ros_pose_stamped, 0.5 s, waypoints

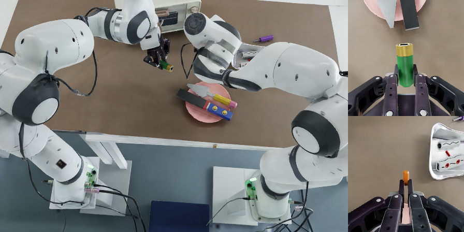R 474 -133 144, 36 -27 -89, -5 -96 27, 7. L 409 71 130, -15 -25 -96, -82 57 -2, 27. Camera -223 -1 1111, 38 1 -92, 7 -100 2
right_pose: {position: {x: 0.4737, y: -0.1332, z: 0.1444}, orientation: {x: 0.973, y: 0.001, z: 0.184, w: 0.140}}
right_gripper: {position: 0.0073}
left_pose: {position: {x: 0.4088, y: 0.0711, z: 0.1305}, orientation: {x: 0.460, y: -0.876, z: 0.076, w: 0.124}}
left_gripper: {position: 0.0265}

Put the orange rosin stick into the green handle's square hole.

right_pose: {position: {x: 0.3744, y: -0.0865, z: 0.1752}, orientation: {x: 0.885, y: 0.268, z: 0.214, w: 0.315}}
right_gripper: {position: 0.0000}
left_pose: {position: {x: 0.4089, y: 0.0713, z: 0.1305}, orientation: {x: 0.460, y: -0.876, z: 0.076, w: 0.124}}
left_gripper: {position: 0.0003}
